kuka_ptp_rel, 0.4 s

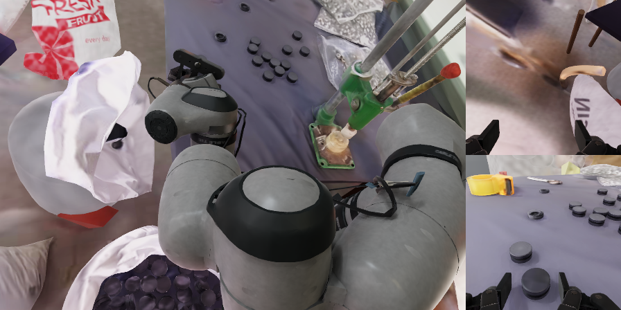R joints -88 -83 123 -135 4 172 109, 547 -476 13, 53 -73 -43, -81 -58 0, 60. L joints 8 -63 5 -163 -1 127 12, 349 534 395, 47 0 -89, -1 -100 0, 89. Camera 84 5 690, 26 -50 -82, -56 -77 29

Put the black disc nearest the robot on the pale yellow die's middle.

R: PTP_REL {A1 -0.04, A2 -0.27, A3 0.05, A4 0.27, A5 0.39, A6 0.15, A7 0.31}
R: GRIP(20.1)
